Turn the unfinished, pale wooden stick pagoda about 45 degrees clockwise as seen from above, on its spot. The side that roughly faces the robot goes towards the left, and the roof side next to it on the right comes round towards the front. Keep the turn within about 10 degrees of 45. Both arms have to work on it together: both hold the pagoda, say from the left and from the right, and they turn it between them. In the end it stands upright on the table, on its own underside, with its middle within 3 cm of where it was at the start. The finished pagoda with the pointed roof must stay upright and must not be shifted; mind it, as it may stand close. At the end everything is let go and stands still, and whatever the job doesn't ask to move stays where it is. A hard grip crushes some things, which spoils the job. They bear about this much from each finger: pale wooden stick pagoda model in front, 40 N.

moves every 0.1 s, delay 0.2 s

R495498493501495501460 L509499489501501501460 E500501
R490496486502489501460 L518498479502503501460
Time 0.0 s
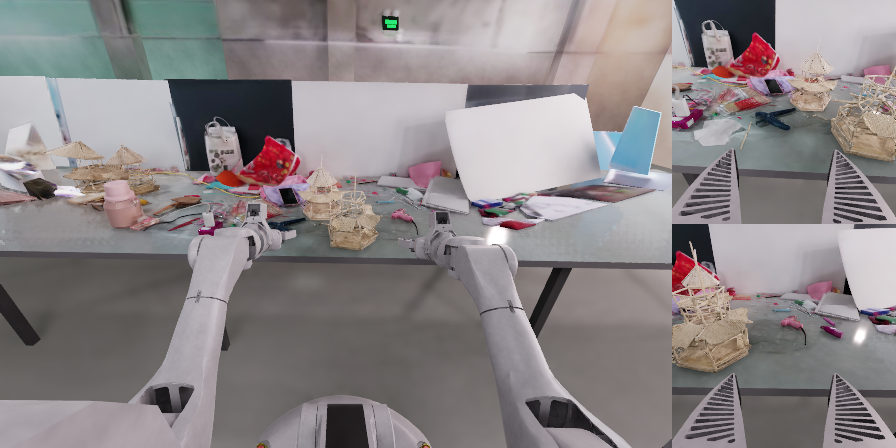C528 R572613443505542590600500495119e557593285 L454609446502542591600498499119e441591288 E500527

R491496481502487501460 L523500472502503501460
R493495481502486501460 L523501470502503502460
R496496487502491500465 L515502479501502501466
R497496487502491500488 L514502479501502501489
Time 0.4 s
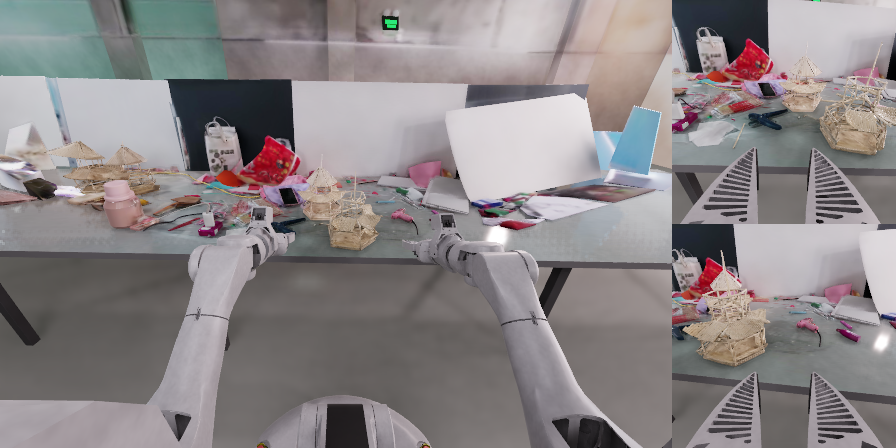C528 R566612438490540591599502510056e564595281 L462607438505538592600499495055e442595282 E500527

R490495483502487501500 L519500474501503502500
R495496485502490501500 L518501476501503501500
R495496485502490501500 L516501476501502501500
R490494483502487501500 L520500473502502502500
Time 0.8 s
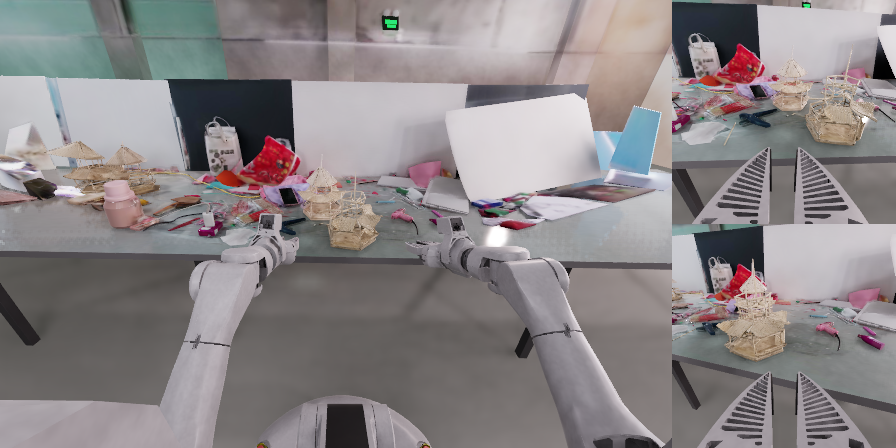C528 R563610431474538589596503527031e574597277 L470607428508536593600501491031e443598273 E500527

R493495484502488500500 L519499475502503502500
R493496484502488501500 L518499475502503501500
R491495482503487501500 L520497473503503502500
R494496484503488501500 L519498475503502502500
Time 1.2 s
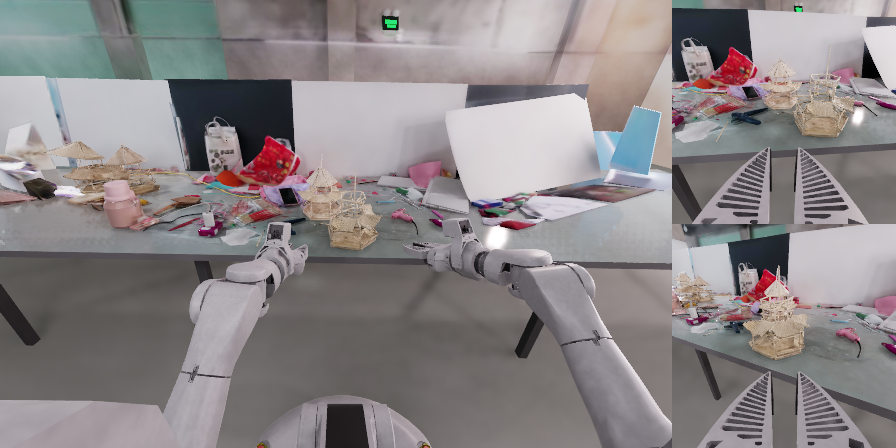C528 R558608425460535585591504542031e581596274 L477606420511535593599503487031e444600265 E500527

R493496483502488501500 L519499475502502501500
R491495482502487501500 L521498473502503501500
R493495484502488501500 L518498475502503501500
R494495485502488501500 L517498475502503502500
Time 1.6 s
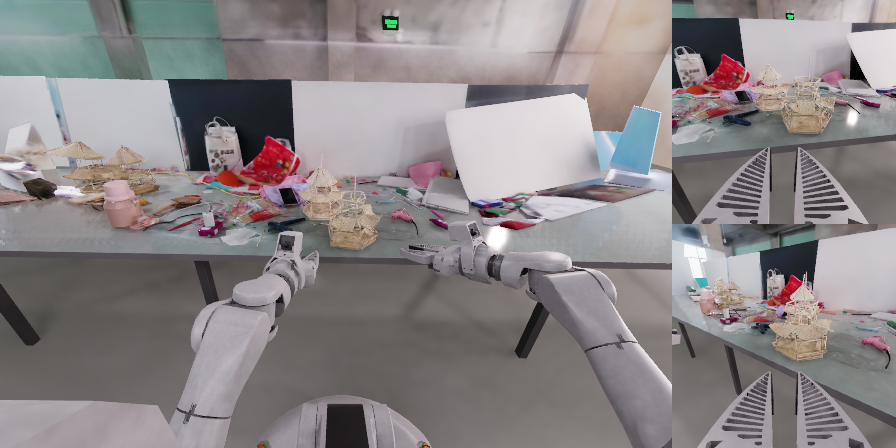C528 R554606418444532577582504558031e587595273 L486605410514532594599505484031e444601256 E500527

R492492484503487501500 L520497473503503502500
R493492487503489501500 L517498477503502501500
R492494488502490501500 L515499479502502501500
R490495487502490501500 L515498480502502502500
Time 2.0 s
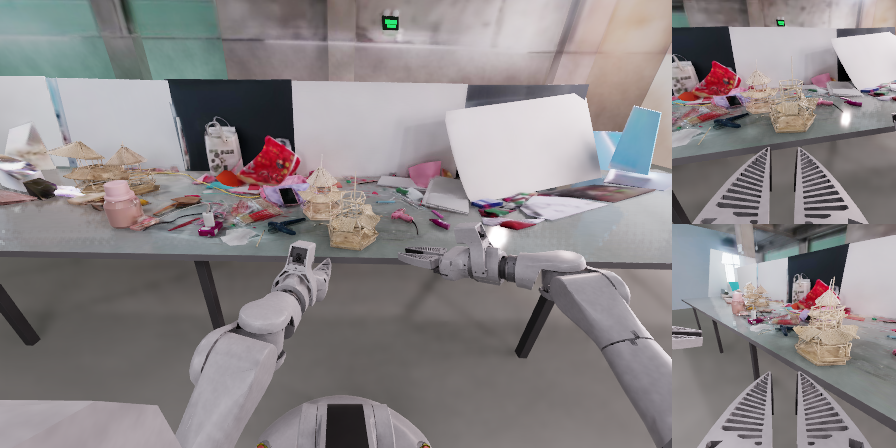C528 R550604411430528566569503572031e593592274 L495604398518528594598507479031e443601247 E500527

R492495489502491501500 L513498482
R494496492502494501500 L508499488501501501500
R495496494502495500500 L507498490
R495497493501495500500e511494503 L507497491501501500500
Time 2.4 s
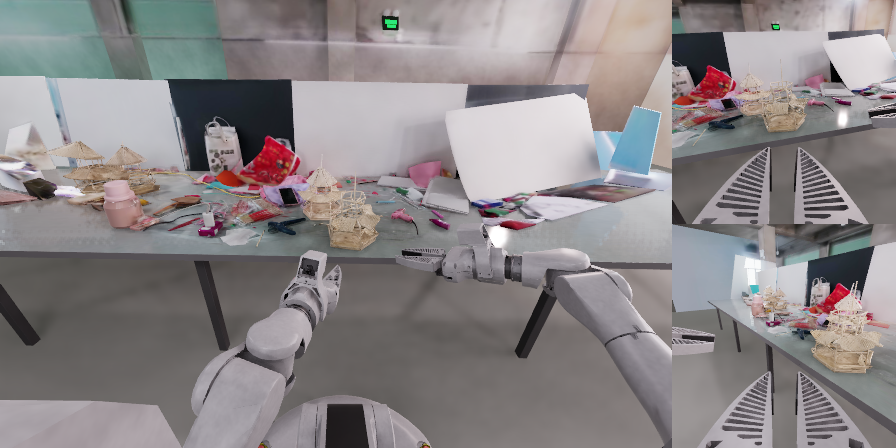C528 R547603407423526558561503580031e595591276 L500604392520527594597509477031e442601242 E500527

R496496495501495501500e513493502 L506498492501501500500
R500497497501497500500 L504498494501501501500
R499497497501497500500 L504498494
R497498496501497500500 L503497495501501500500
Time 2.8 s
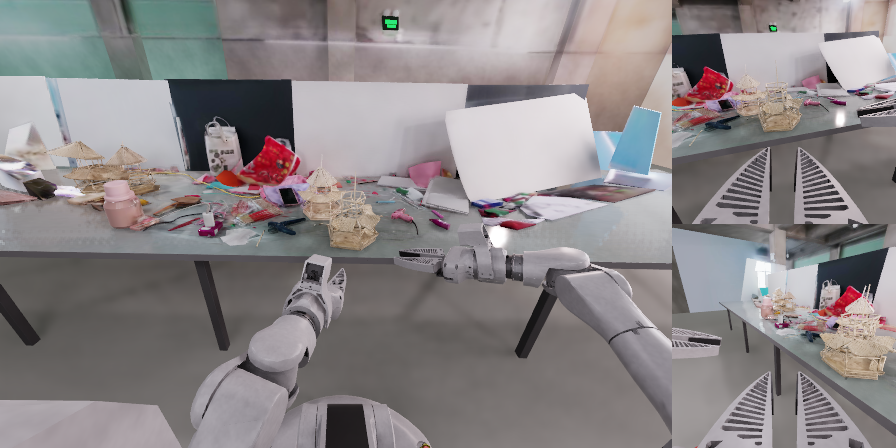C528 R545603405419525554556503583031e597589277 L503604389521527594597510476031e442600240 E500527

R497498496501497500500 L503498495
R496498496501497500500e510494501 L504498495501501500500
R497498497e512493500 L504498496
R503498501 L501498498
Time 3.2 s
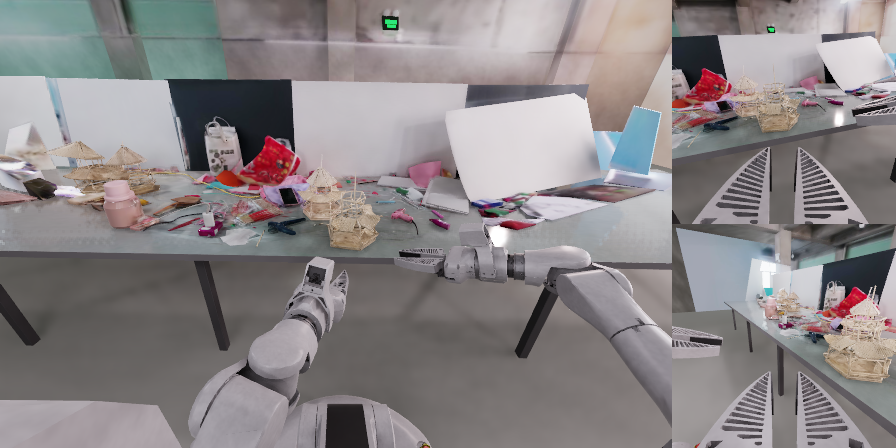C528 R544602403417524551553502585031e599588277 L504603387522526594596510475031e441600238 E500527

R501498501 L500498500
L499498500
L499498500
L499498500
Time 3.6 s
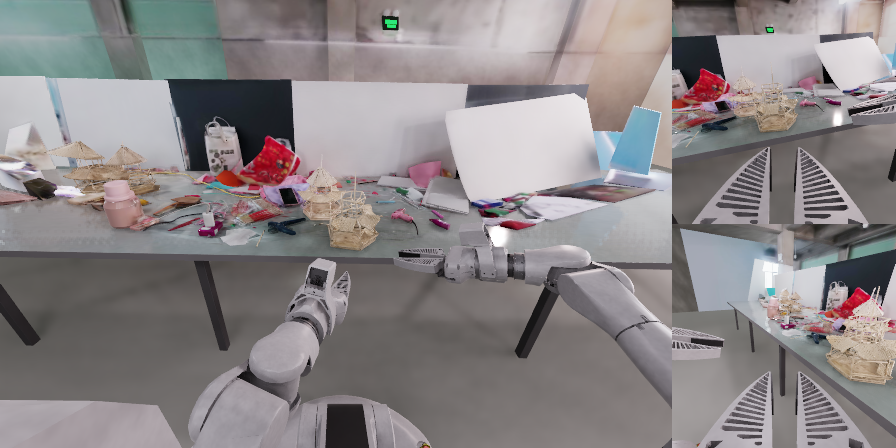C528 R544602403417524550552502585031e601587277 L505603386522526594596510474031e441600238 E500527

hold
B505501499
B510502498
B514503497
B518504496
B520505496
B521505496
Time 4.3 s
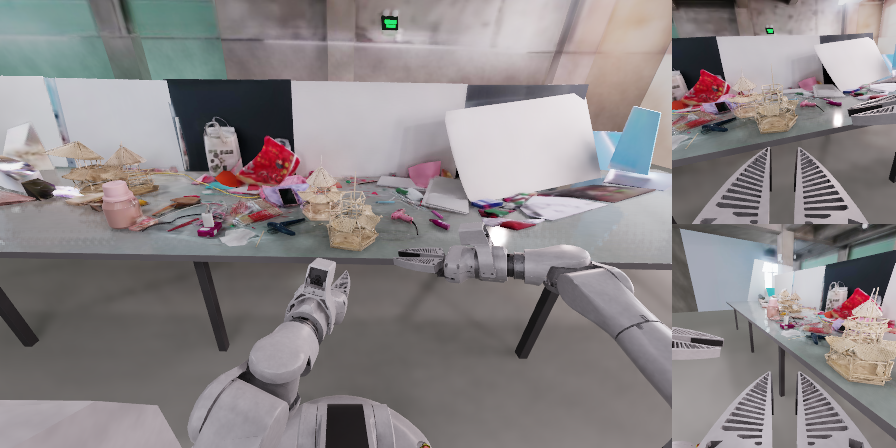C528 R544602403417524550552501585031e601587277 L505603386522526594596510474031e441600237 E500527

B521506496
B521506496
B521506496
B521506496
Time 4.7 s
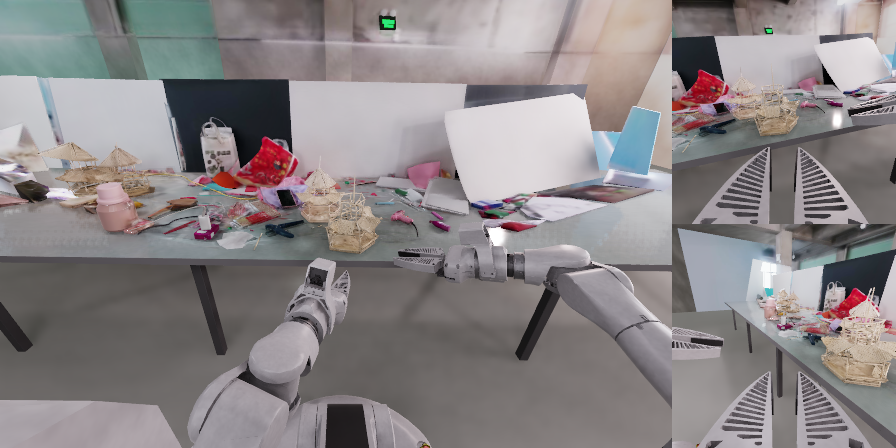C528 R544602403417524550552501585031e601587277 L505603386522526594596510474031e441600237 E500527

B521506496
B521506496
B522506496
B522506496
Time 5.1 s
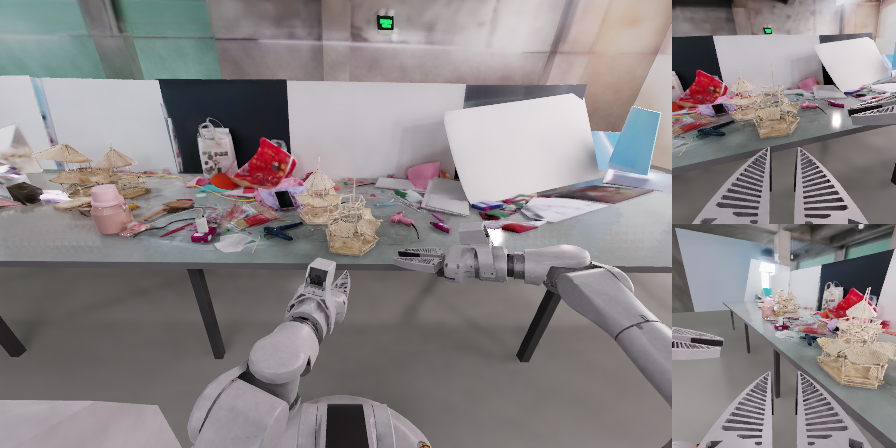C528 R544602403417524550552501585031e601587277 L505603386522526594596510474031e441600237 E500527

B522506496
B521506496
B521506496
B521506496
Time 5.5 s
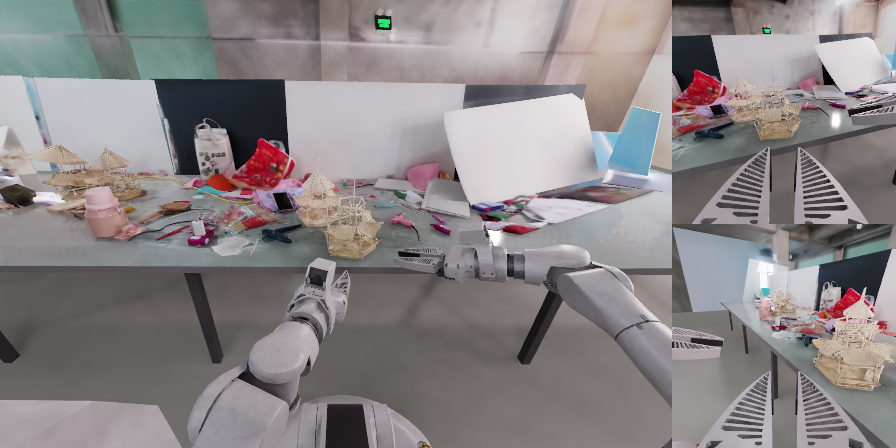C528 R544602403417524550552501585031e601587277 L505603386522526594596510474031e441600237 E500527

B521506496
B521506496
B521506496
B521506496
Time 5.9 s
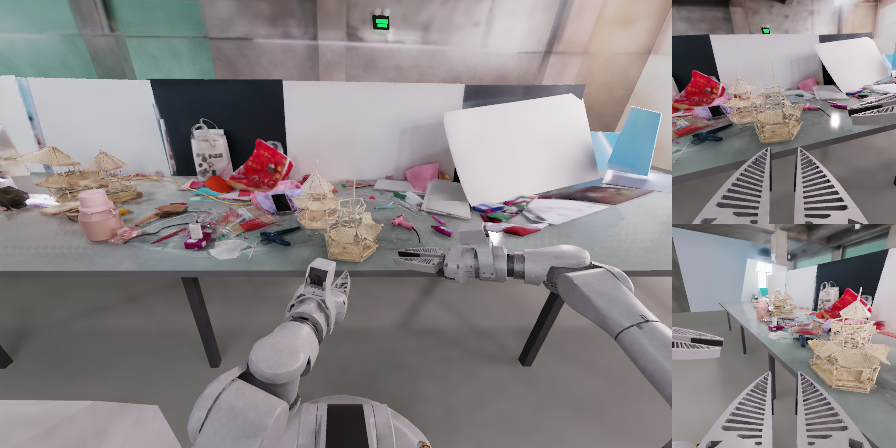C528 R544602403417524550552501585031e601587277 L505603386522526594596510474031e441600237 E500527

B521506496
B521506496
B521506496
B521505496
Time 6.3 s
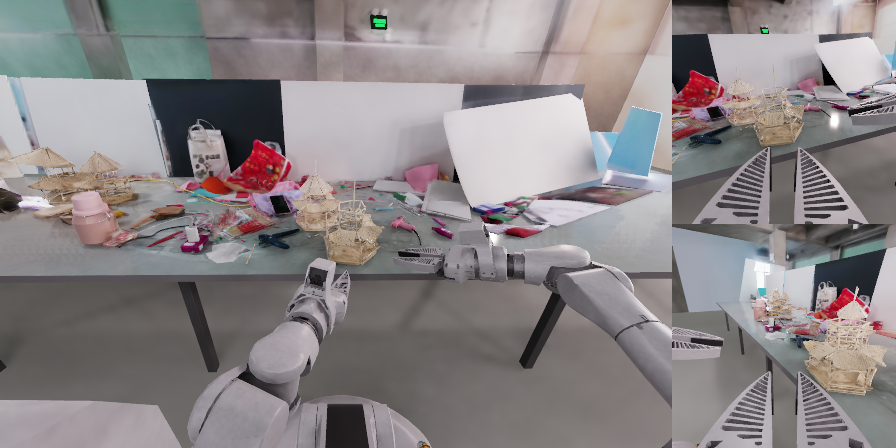C528 R544602403417524550552501585031e601587277 L505603386522526594596510474031e441600237 E500527

B521505496
B522506496
B522506496
B522506496
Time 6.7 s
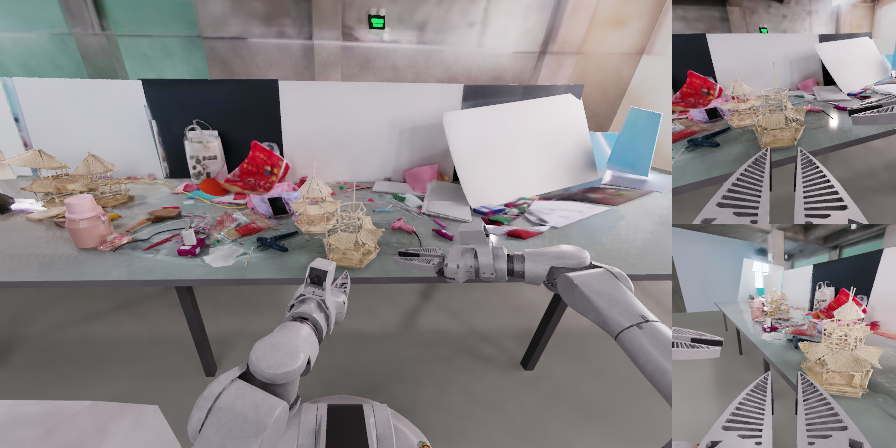C528 R544602403417524550552501585031e601587277 L505603386522526594596510474031e441600237 E500527

B521506496
B521506496
B521506496
B521506496
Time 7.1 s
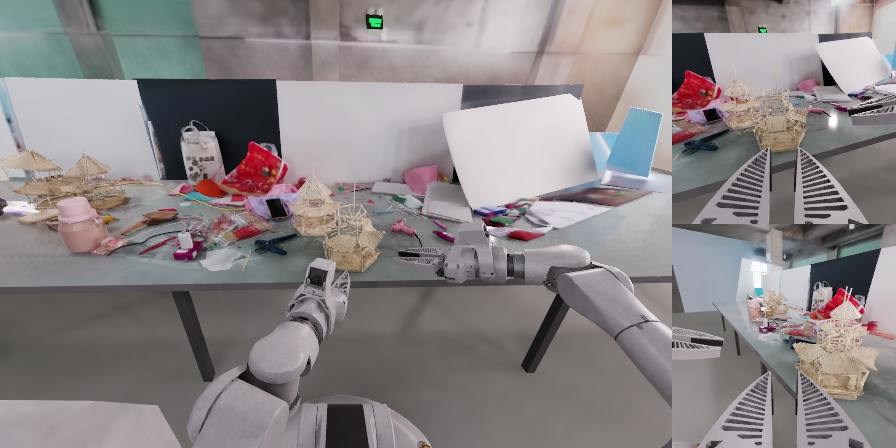C528 R544602403417524550552501585031e601587277 L505603386522526594596510474031e441600237 E500527

B521506496
B521506495
B521506495
B521506496
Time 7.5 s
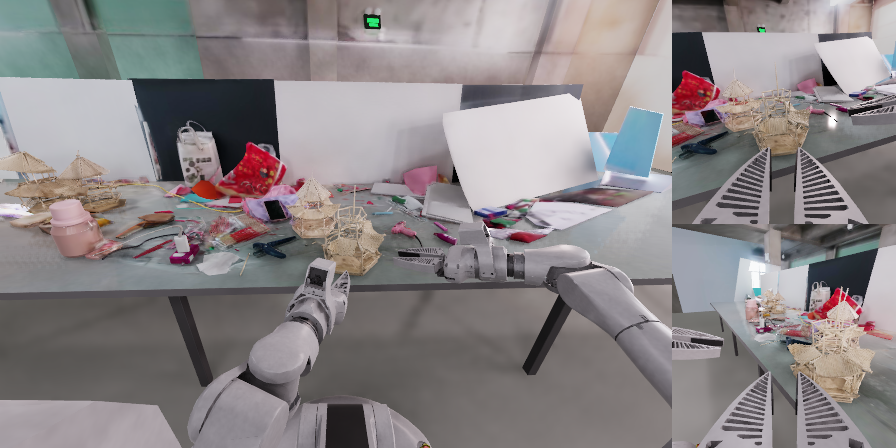C528 R544602403417524550552501585031e601587277 L505603386522526594596510474031e441600237 E500527

B521506496
B521506496
B521506496
B521506496
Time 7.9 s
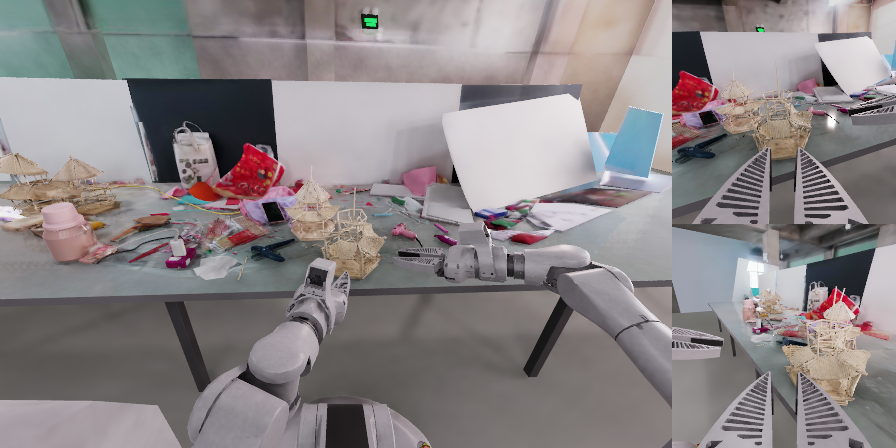C528 R544602403417524550552501585031e601587277 L505603386522526594596511474031e441600237 E500527

B521506496
B521506496
B522506496
B522506496
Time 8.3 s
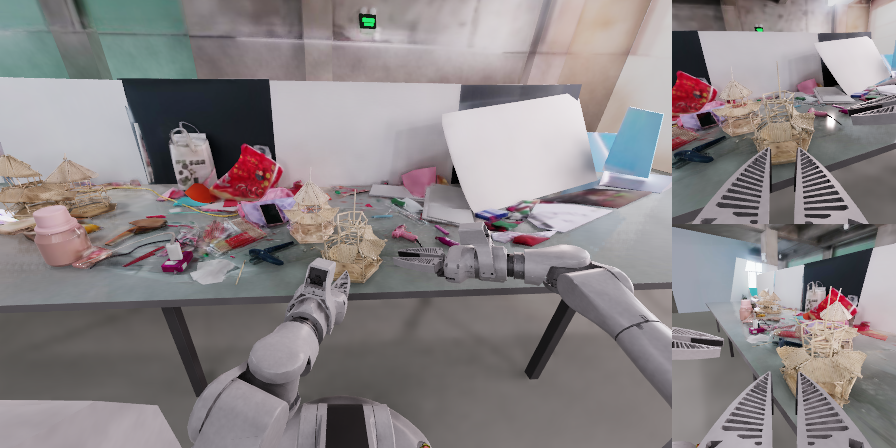C528 R544602403417524550552501585031e601587277 L505603386522526594596511474031e441600237 E500527

B522506496
B521506496
B521506496
B521506496
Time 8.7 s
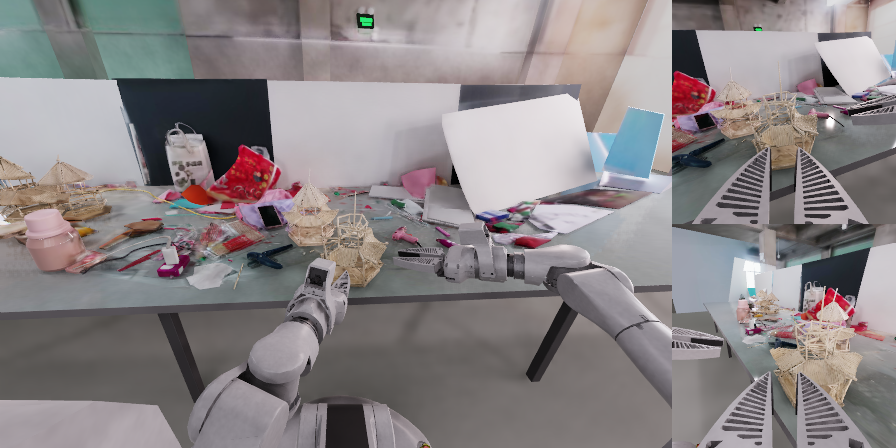C528 R544602403417524550552501585031e601587277 L505603386522526594596511474031e441600237 E500527

B521506496
B521506496
B521506496
B521506496
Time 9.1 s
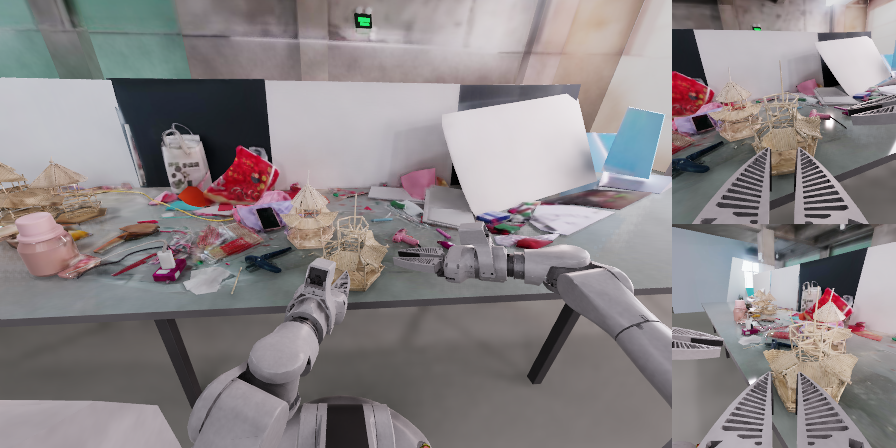C528 R544602403417524550552501585031e601587277 L505603386522526594596511474031e441600237 E500527

B521506496
B521506496
B521506495
B521506496
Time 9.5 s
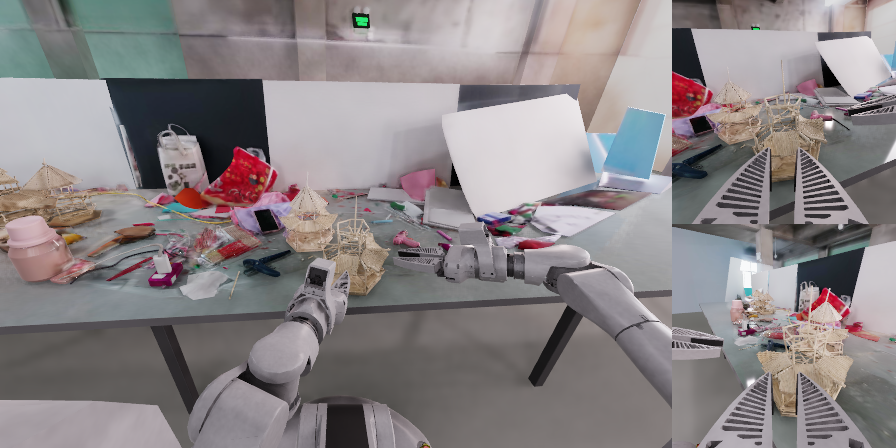C528 R544602403417524550552501585031e601587277 L505603386522526594596511474031e441600237 E500527

B521506496
B521506496
B521506496
B521506496
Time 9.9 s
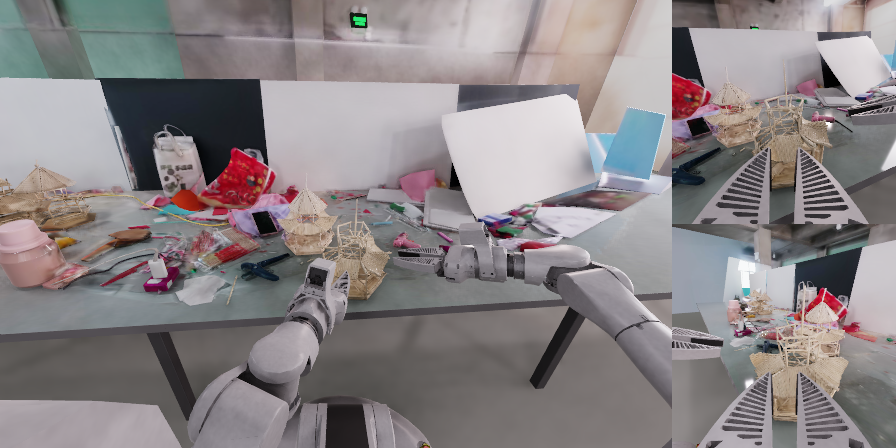C528 R544602403417524550552501585031e601587277 L505603386522526594596511474031e441600237 E500527

B521506496
B521506496
B521506496
B521506496
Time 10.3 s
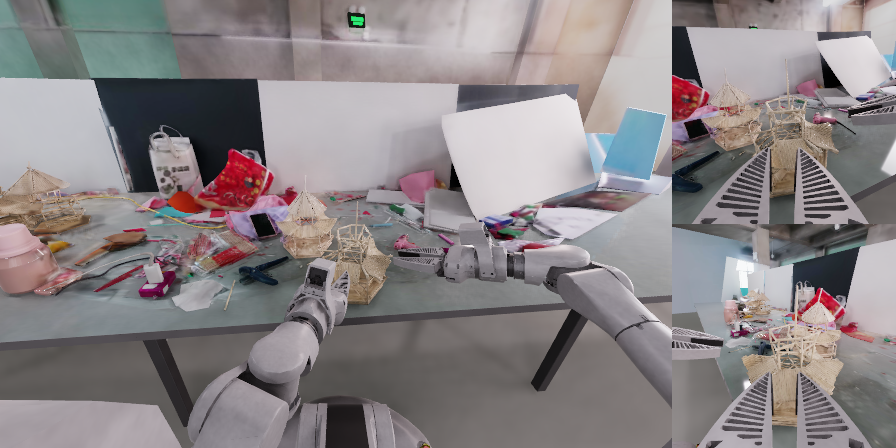C528 R544602403417524550552501585031e601587277 L505603386522526594596511474031e441600237 E500527

B521506496
B521506496
B521506496
B521506496
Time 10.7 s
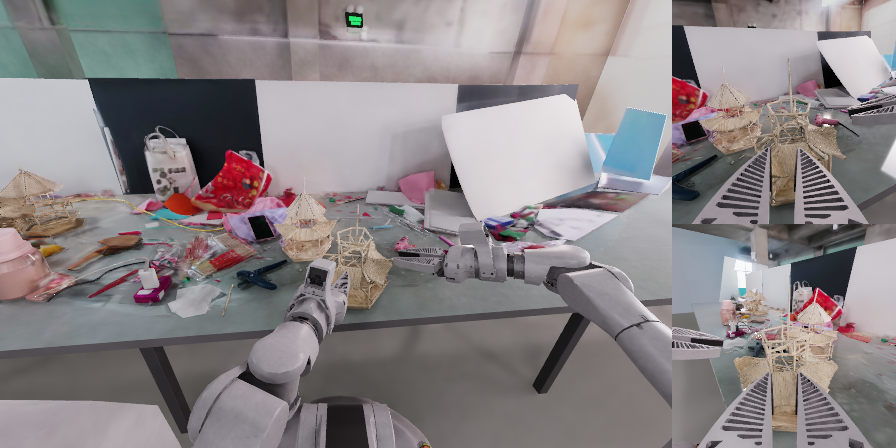C528 R544602403417524550552501585031e601587277 L505603386522526594596511474031e441600237 E500527

B516505497
B512504498
B507503499
hold
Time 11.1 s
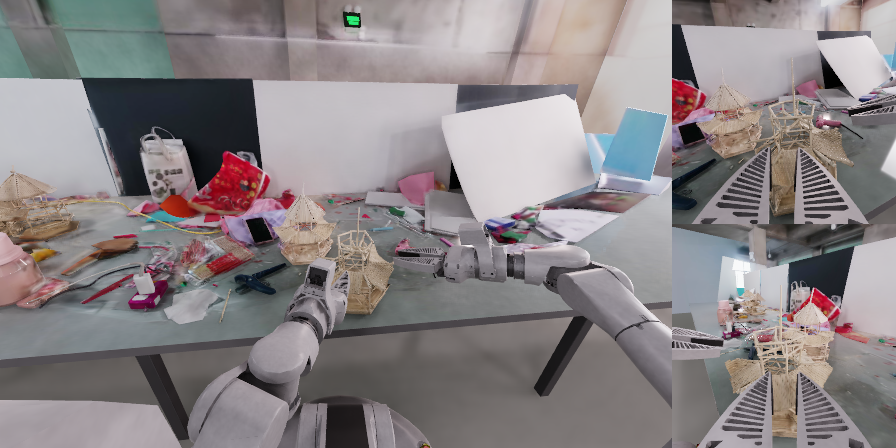C528 R544602403417524550552501585031e601587277 L505603386522526594596511474031e441600237 E500527

hold
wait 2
R490509506 L503508512
R479517513 L505515524
R483513511 L504511520
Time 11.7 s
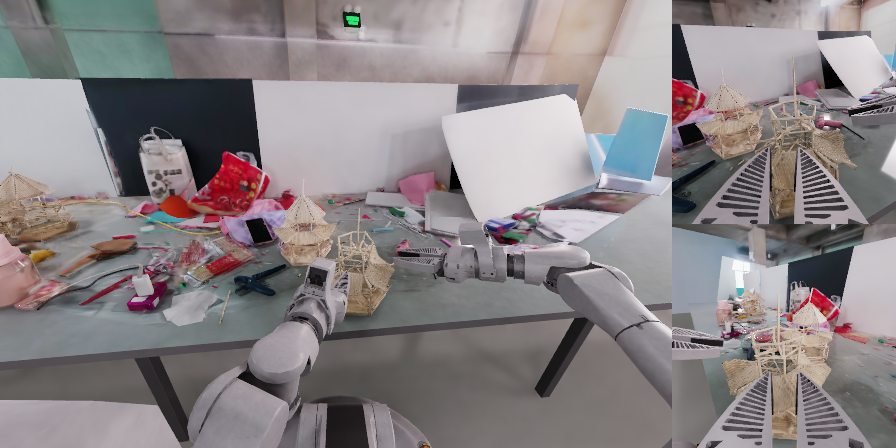C528 R543602403417524550552501585031e601587278 L505604387522526594596511474031e441600238 E500527

R483507512500499501500 L505507521501500500500
R480509513e492498513 L506509523
R483506511e495498509 L504506519
R489501510 L504502517
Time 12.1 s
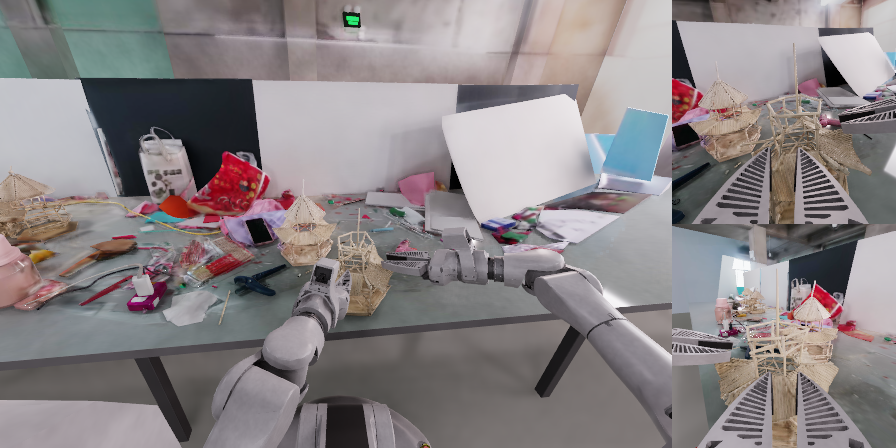C528 R534609408416524549551502586031e596588282 L507609396522525594596511475031e443601245 E500527

R488501509 L504502517
R487502508 L504502516
R489503507 L504501513
R491502506 L504501510
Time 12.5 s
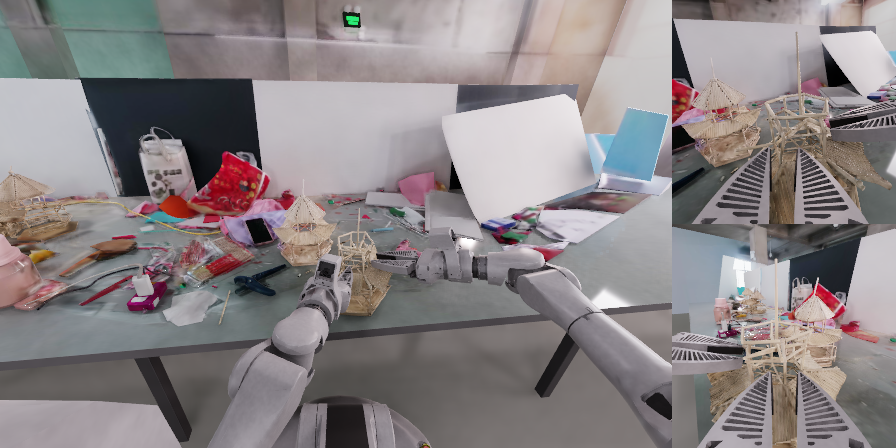C528 R530609411416524549551502586031e594587285 L508610401522525594596512475031e444601250 E500527

R493501504 L504500508
R494501504 L503500508
R494502504 L503500508
R493502504 L503500507
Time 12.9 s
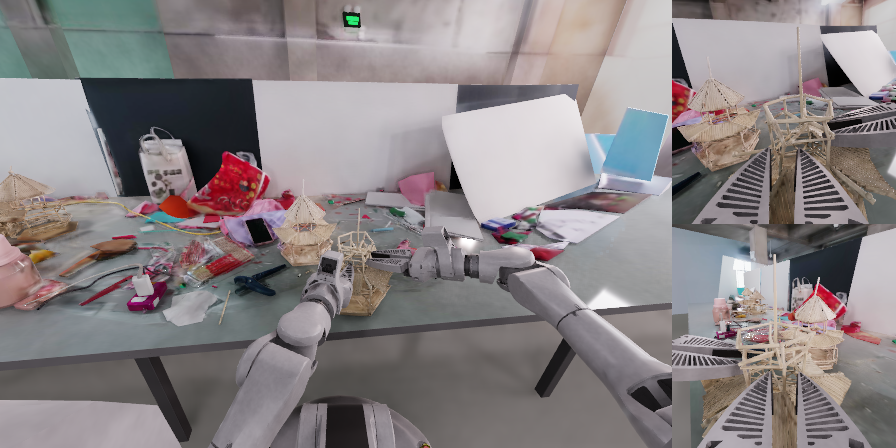C528 R527609413416524549551502586031e592587287 L508610405522525594596512475031e445601254 E500527

R494502504 L503500506
R496501502 L502500504
L502500502
L502500501
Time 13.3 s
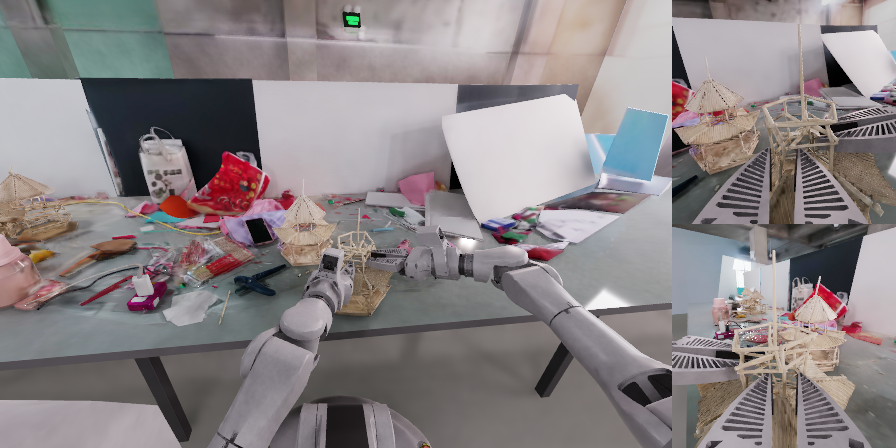C528 R525610414416524549551502586031e590587288 L509610407522525594596512475031e446601256 E500527

R500502500
R500502500
hold
hold
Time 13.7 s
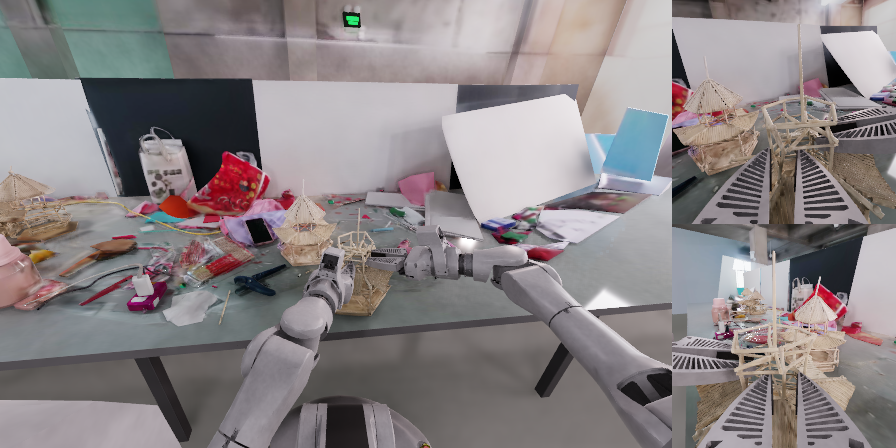C528 R525610414416524549551502586031e590587288 L509610408522525594596511475031e446601256 E500527

R500501500500500500475 L500500500500499500478
R500501500500500500475 L500501500500499500478
R500501500500500500490 L501501500500500500491
hold
hold
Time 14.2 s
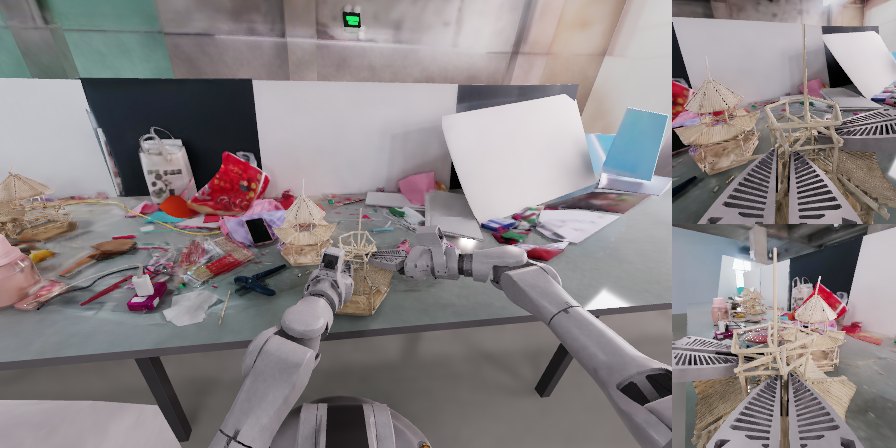C528 R525610414416524549551502586007e590588287 L509610408521525595596511475014e446601256 E500527

hold
L501501500500500501506
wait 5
R499500499500503500500 L500501500500503500500
R499499498500506500500 L500500501500506500500
R501499497499508500500 L501499501500509500500
R501498496499509500500 L501498502500510500500
R501498496500510501500 L501498503500511500500
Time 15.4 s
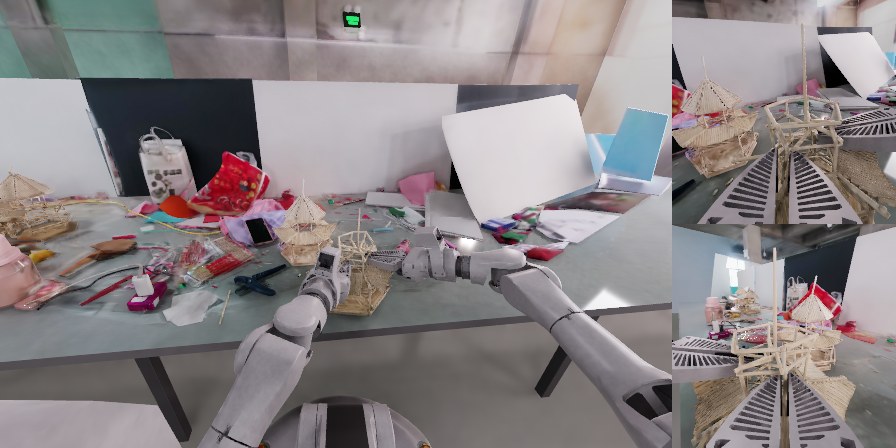C528 R524610414420525555557501582007e590590283 L508610409527525593594511469014e442601258 E500527

R501499495500511501500 L501498503500511501500
R500500495500511501500 L500499504500512501500
R499500495500512501500 L500499504500512500500
R499499495500512500500 L500499504501512500500
